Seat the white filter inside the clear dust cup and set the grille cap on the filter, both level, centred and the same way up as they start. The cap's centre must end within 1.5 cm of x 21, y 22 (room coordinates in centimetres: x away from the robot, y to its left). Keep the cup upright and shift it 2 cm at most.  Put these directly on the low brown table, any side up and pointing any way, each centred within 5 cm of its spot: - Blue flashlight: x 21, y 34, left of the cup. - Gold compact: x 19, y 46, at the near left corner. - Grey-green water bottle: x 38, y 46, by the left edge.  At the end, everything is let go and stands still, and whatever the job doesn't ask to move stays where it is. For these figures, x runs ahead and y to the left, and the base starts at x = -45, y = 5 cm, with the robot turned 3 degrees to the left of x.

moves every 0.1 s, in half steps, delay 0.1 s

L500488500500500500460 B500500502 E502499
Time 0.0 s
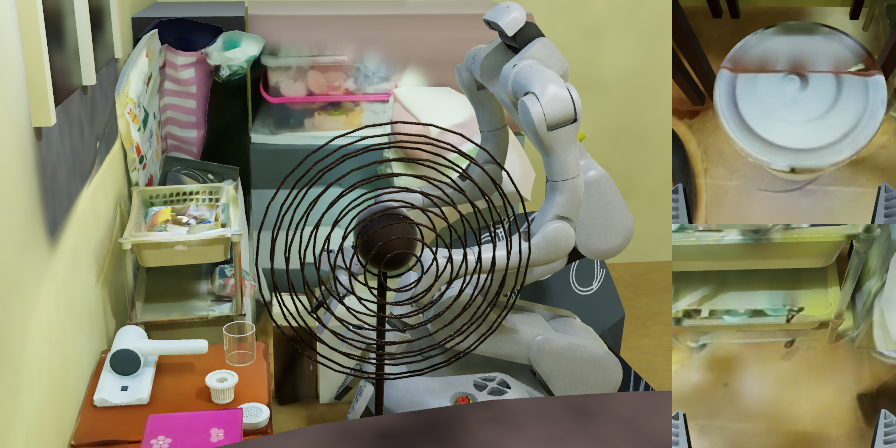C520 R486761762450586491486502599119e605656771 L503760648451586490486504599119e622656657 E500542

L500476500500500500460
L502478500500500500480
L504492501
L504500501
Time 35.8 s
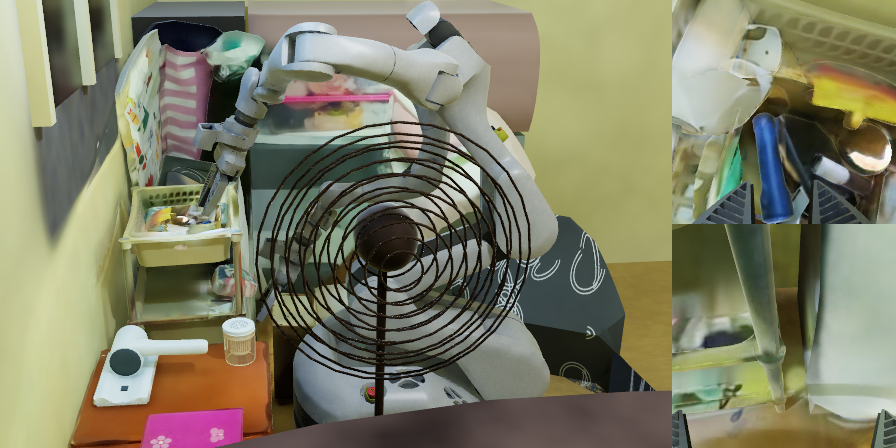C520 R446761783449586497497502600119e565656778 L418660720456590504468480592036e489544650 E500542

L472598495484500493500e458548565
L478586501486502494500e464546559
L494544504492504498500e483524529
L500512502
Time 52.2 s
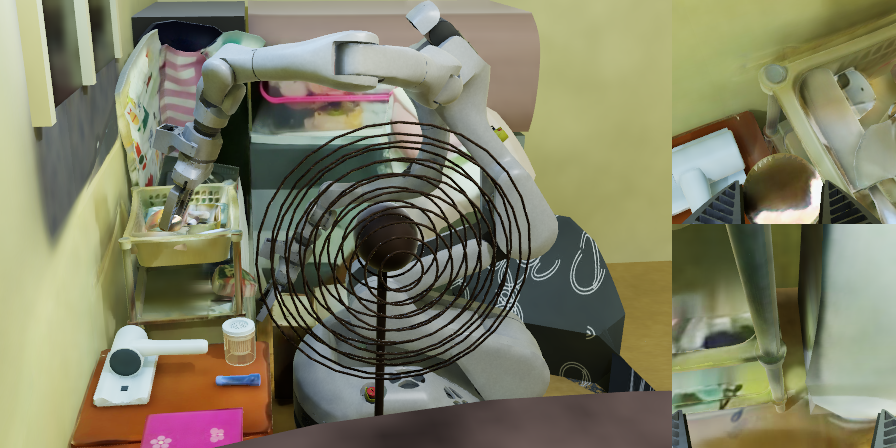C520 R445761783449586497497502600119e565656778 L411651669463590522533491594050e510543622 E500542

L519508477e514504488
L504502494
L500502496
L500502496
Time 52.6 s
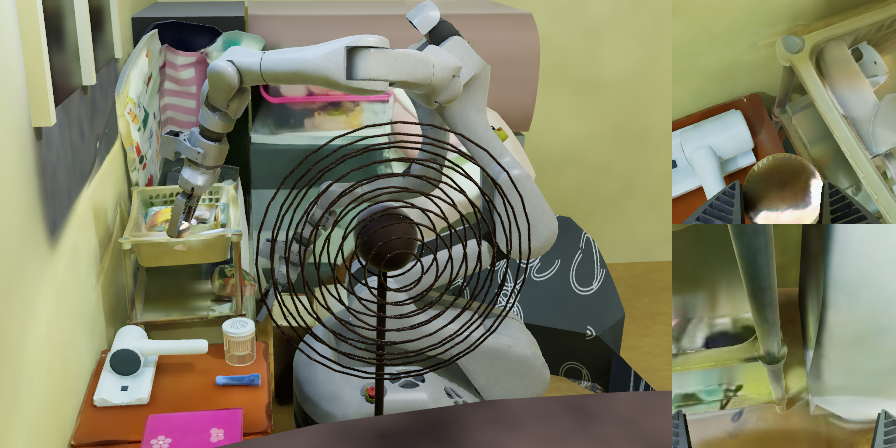C520 R445761783449586497497502600119e565656778 L414651667464591522533490594050e514544619 E500542

L500504496
L500504496
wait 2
L497518482500496500500e498506498
L490562436500486500500e502522488
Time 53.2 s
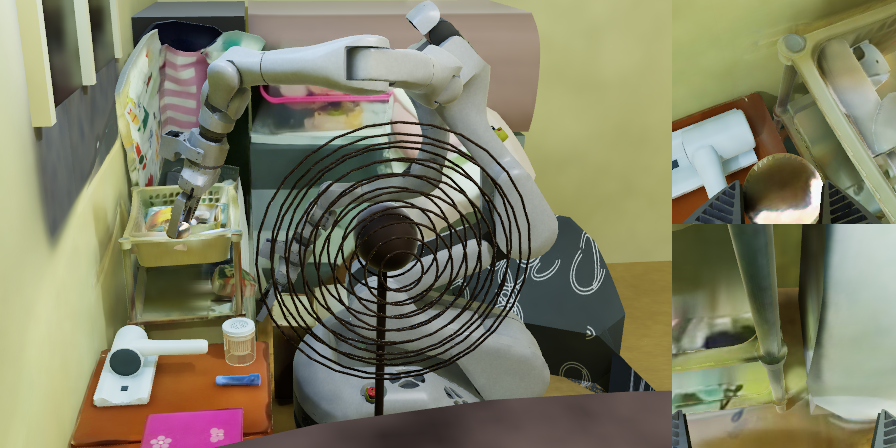C520 R445761783449586497497502600119e565656778 L414653665464591521532491594050e514546618 E500542

L488618376502478502500e509546476
L512672328500474502500e519568465
L555702308498476502500e529580459
L604712313496486500500e539584459
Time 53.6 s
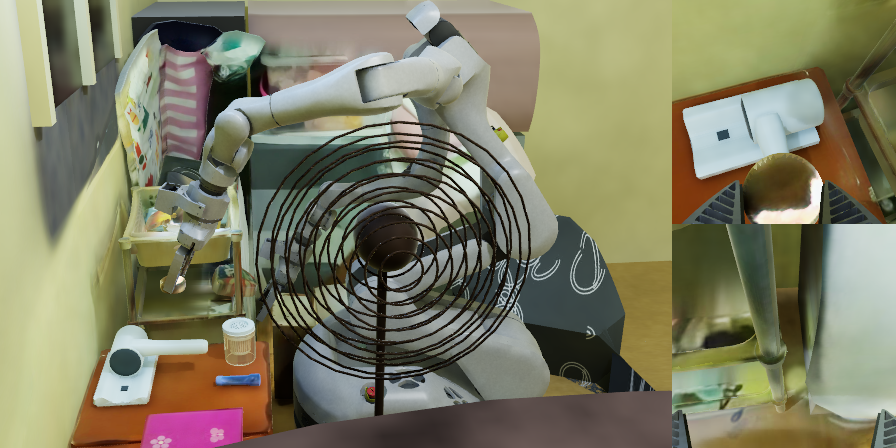C520 R446761783449586497497502600119e565656778 L418686633460591514518493598050e517556613 E500542

L643698343496496498500e547582464
L664672387498502494500e549572472
L652630433502506492500e543556479
L603576465502504496500e528534489
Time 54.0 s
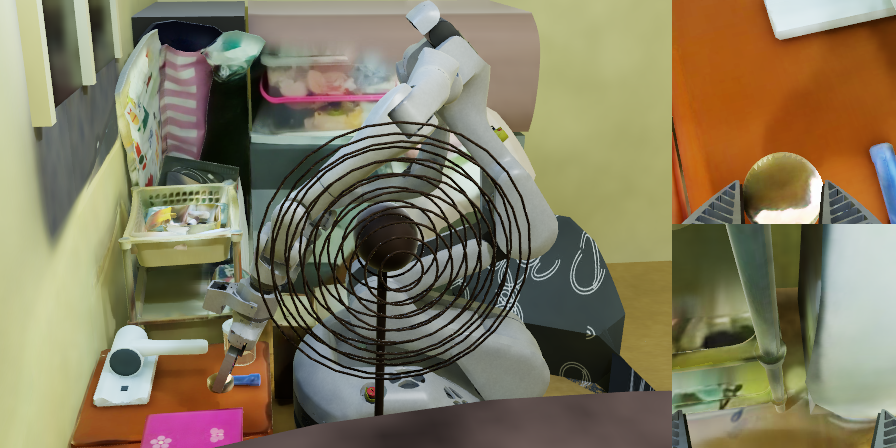C520 R445761783449586497497502600119e565656778 L449721609465593513520494598050e525569608 E500542

L543530485e514514494
L496498496
L490496500
L496500500
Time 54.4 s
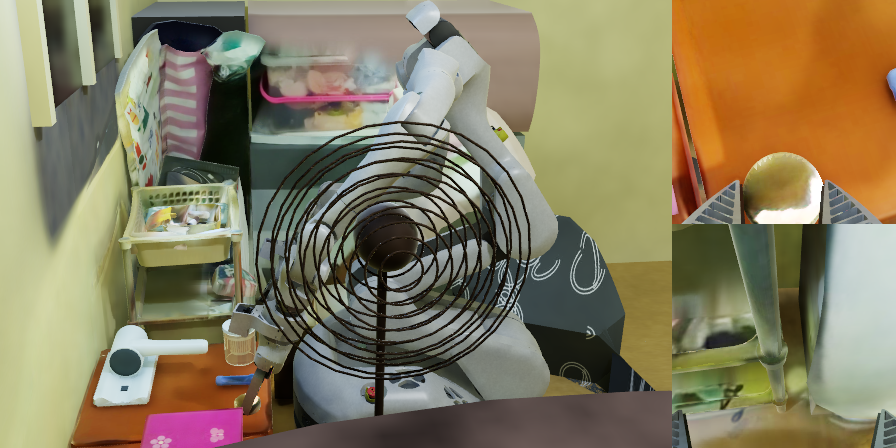C520 R445761783449586497497502600119e565656778 L455725606465593513520494598050e528572607 E500542

L496498500
L496498500
L496498500
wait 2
L498508498e488504504
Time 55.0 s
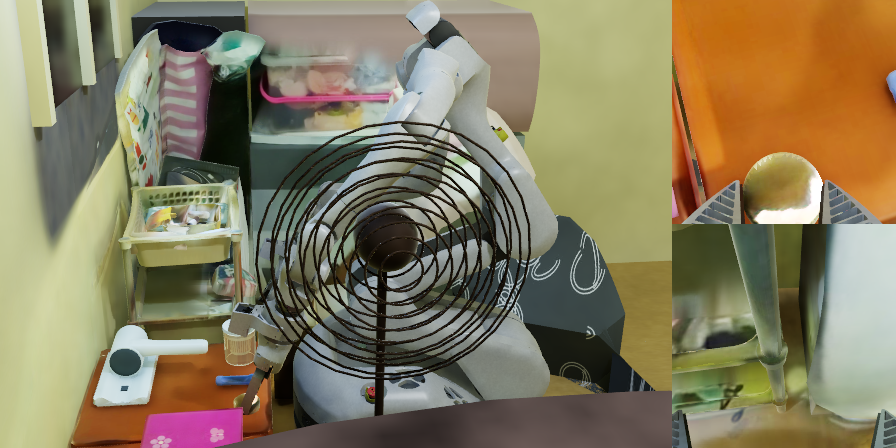C520 R445761783449586497497502600119e565656778 L455725607465593513520494598050e527573607 E500542

L498526498e474514509
L502534500e472518509
L512526502e484512505
L512512500
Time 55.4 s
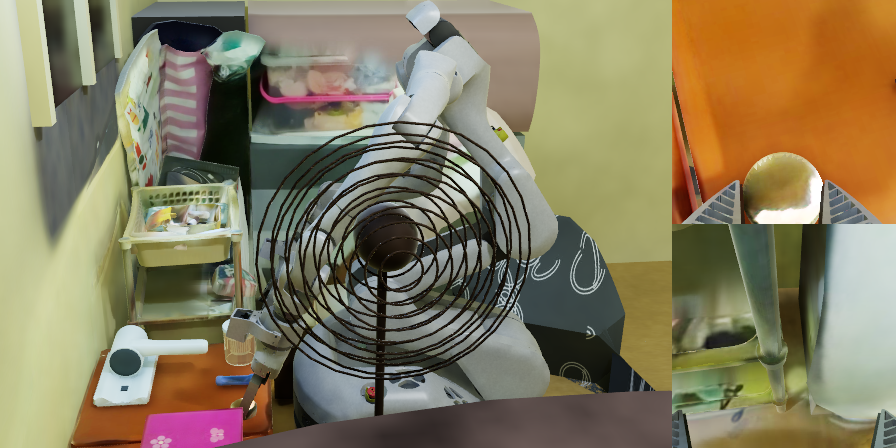C520 R445761783449586497497502600119e565656778 L454729607464592513520494598050e524574608 E500542

L504502498
L504504498
L504502498
L504502498
L504502498
hold
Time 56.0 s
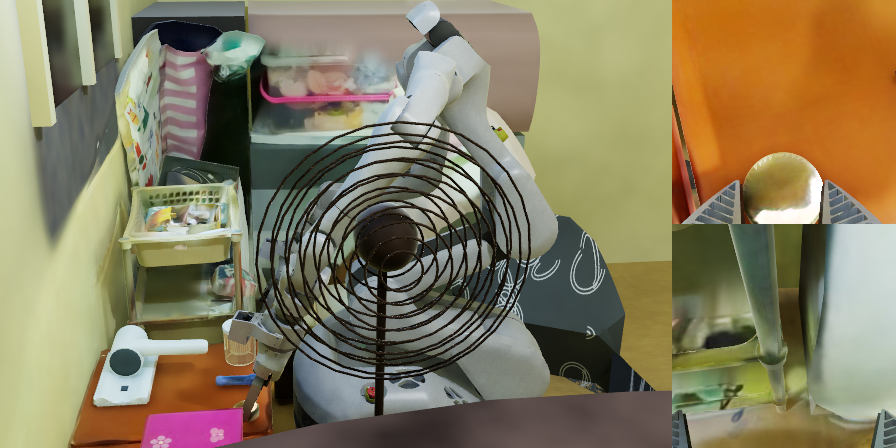C520 R445761783449586497497502600119e565656778 L454729607465593513520494598050e524575608 E500542

L502500498500500498520
L500500498500500500520
L500488502500500500512
L500476502
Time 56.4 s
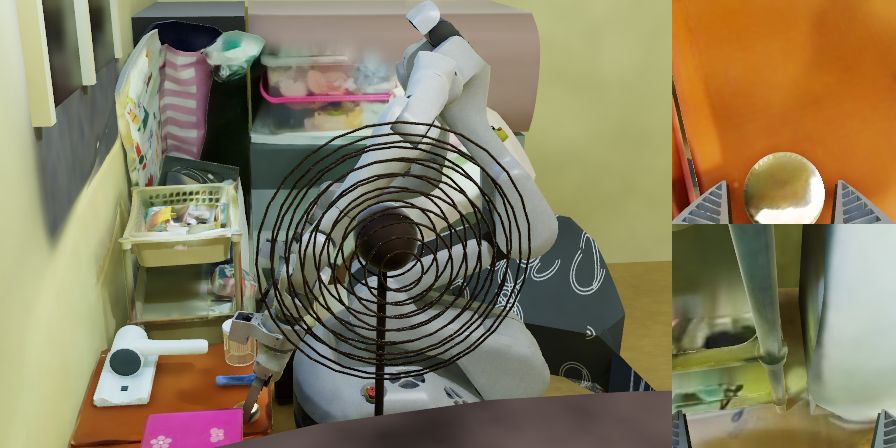C520 R445761783449586497497502600119e565656778 L455729606465593513520493598068e525574608 E500542

L496468500
L494466500
L494474502
L494486502
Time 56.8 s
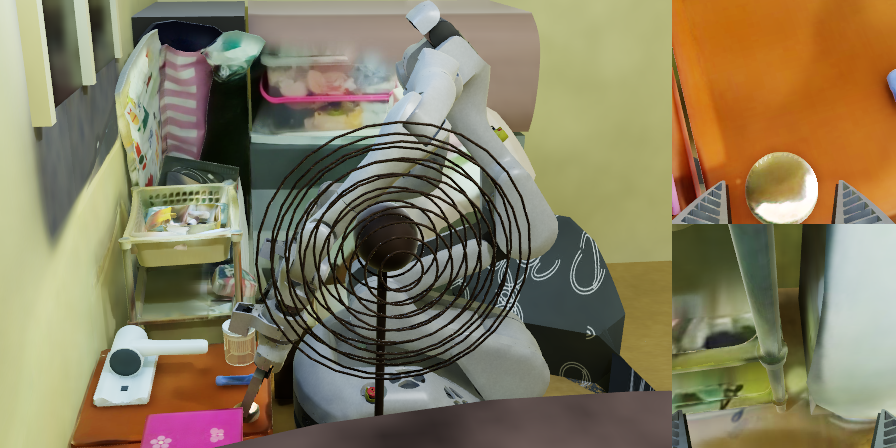C520 R445761783449586497497502600119e565656778 L455723606465593513520493598068e529572606 E500542

L498496500
hold
hold
L480484505e492492504
L419442521496502504500e468472511
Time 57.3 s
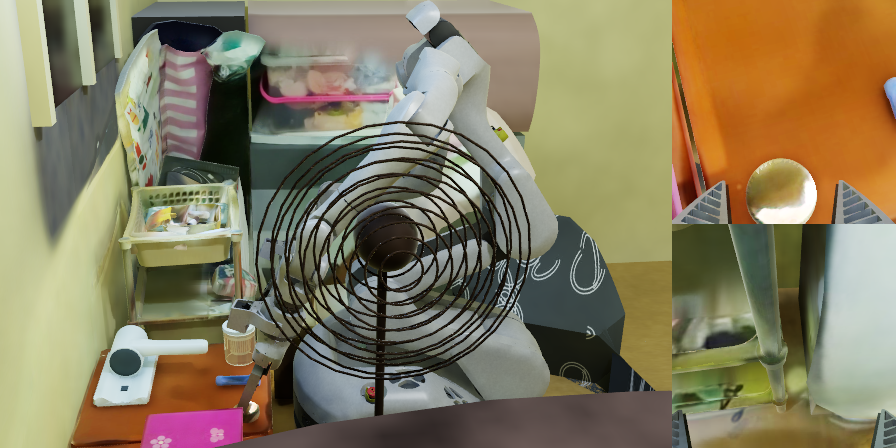C520 R445761783449586497497502600119e565656778 L453722606465593513520494598068e528569607 E500542

L346382554494504510500e441444524
L304328603494508512500e424418541
L308294657496516510500e418402559
L351284703494526506500e423394573
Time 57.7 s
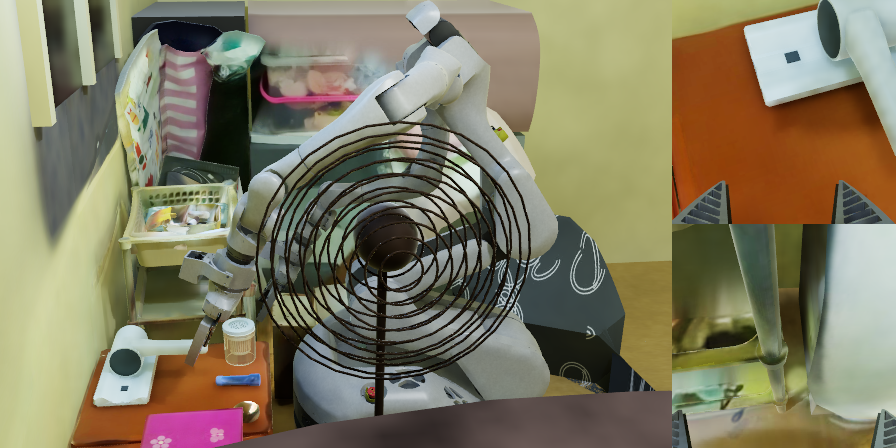C520 R445761783449586497497502600119e565656778 L419691626459590512523498597068e517557614 E500542

L406294725492532502500e437396580
L460324717490534498500e453408580
L500370678490530496500e470428569
L514426609492520498500e484456545
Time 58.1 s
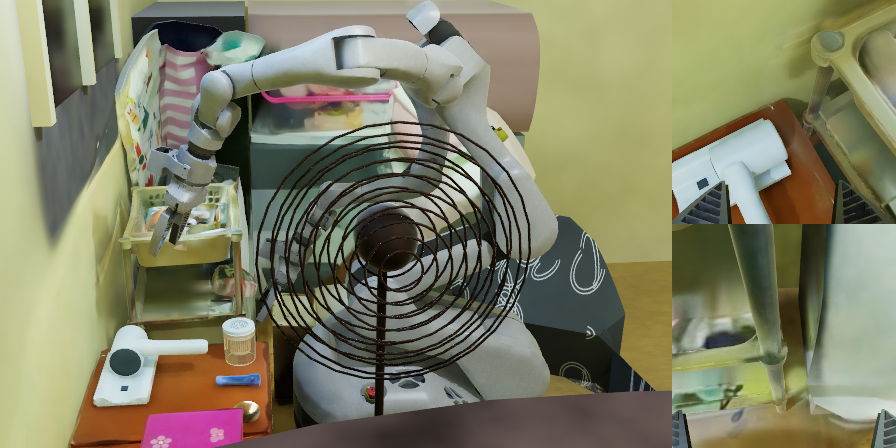C520 R445761783449586497497502600119e565656778 L406655668462591516543502590068e507540627 E500542

L508470544496510500500e493482520
L502492512
L502496504
L500496504
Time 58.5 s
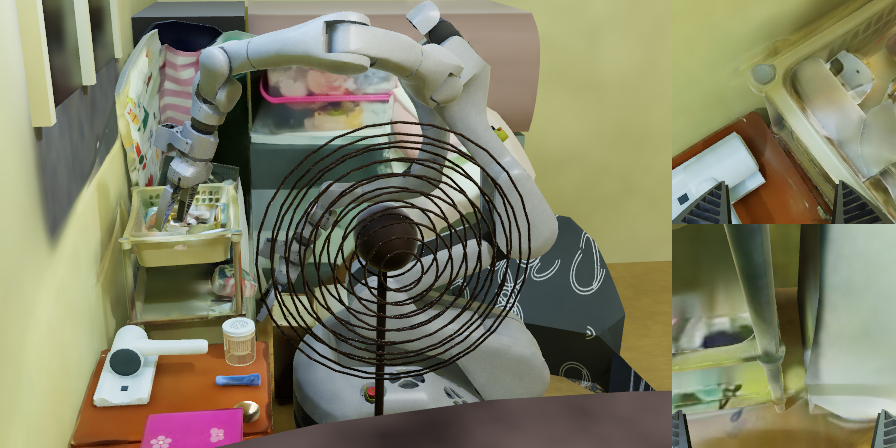C520 R446761783449586497497502600119e565656778 L408651674463591516547503588068e505536632 E500542

L500496504
L500496504
hold
L490496510500500502500e494498510
L463490533500496506500e479498523
L426480566502492514500e463500543
L401480599503490520500e450504564
L390480628507486524500e441508582
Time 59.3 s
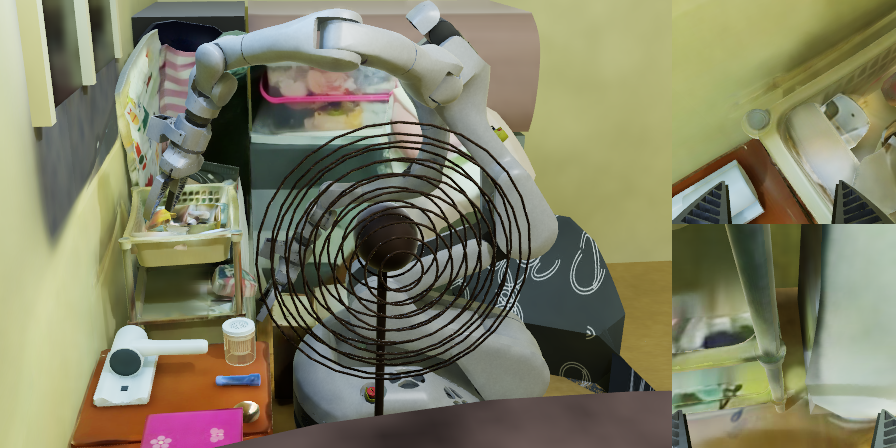C520 R446761783449586497497502600119e565656778 L394646686454587515542507591068e499536640 E500542

L391480654511482524500e437516598
L408486671513476520500e436528612
L434502676516470513500e442538620
L468524671516466505500e450548626
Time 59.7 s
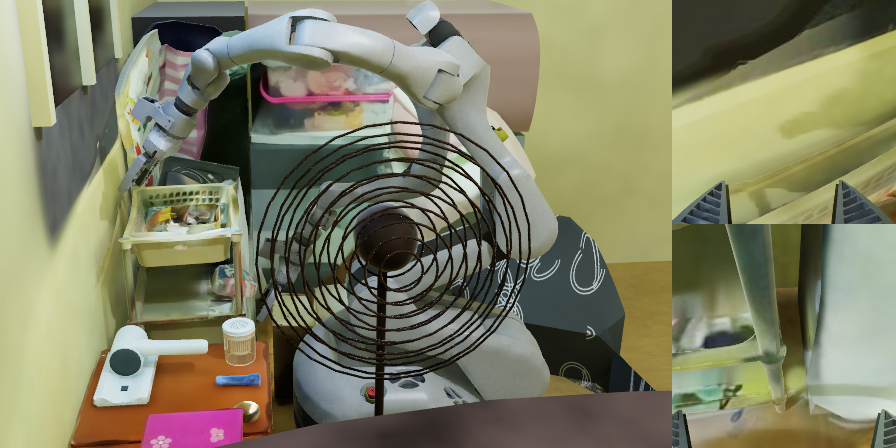C520 R446761783449586497497502600119e565656778 L375641718439578513524503597068e489540660 E500542

L505544660516464499500e464552623
L539560643514464490500e476552615
L562566622513464484500e487550604
L573566596509468482500e495546588
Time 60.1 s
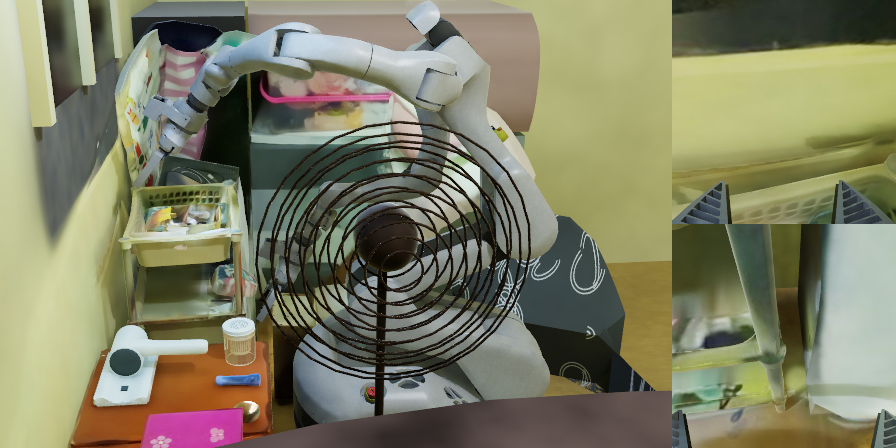C520 R446761783449586497497502600119e565656778 L380649747440580505497492600068e483548681 E500542

L570558570507478484500e500536564
L549540542504486490500e501522538
L519518517500494496500e501510518
L506508504
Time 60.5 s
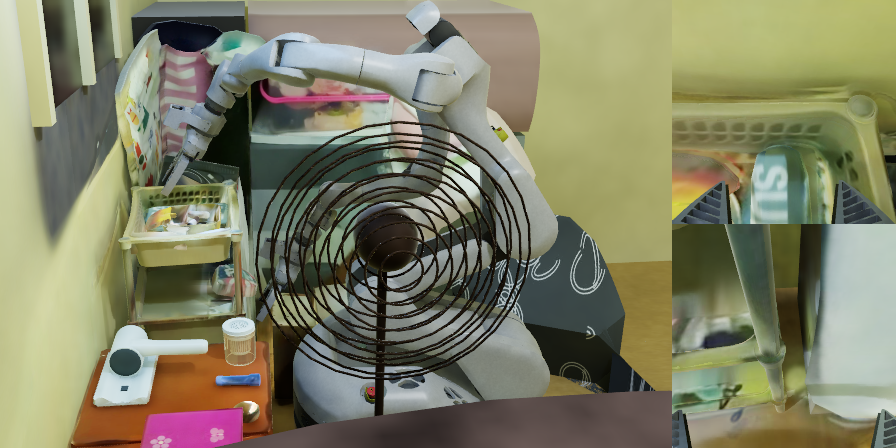C520 R446761783449586497497502600119e565656778 L389656756445584501486490598068e483553691 E500542

L502506498
L502506498
L504506498
L502504498
hold
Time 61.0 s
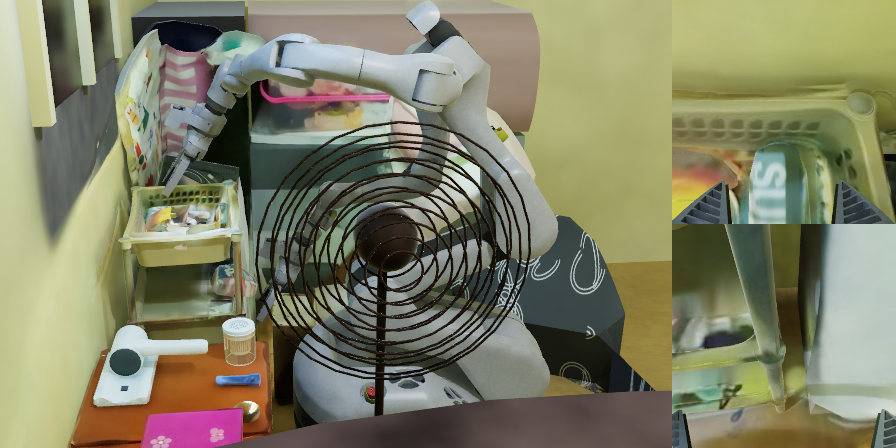C520 R446761783449586497497502600119e565656778 L389656756446584500486490598068e483553692 E500542

hold
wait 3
L502500500500500500485
L502500500500500500485
L500500500502500500494
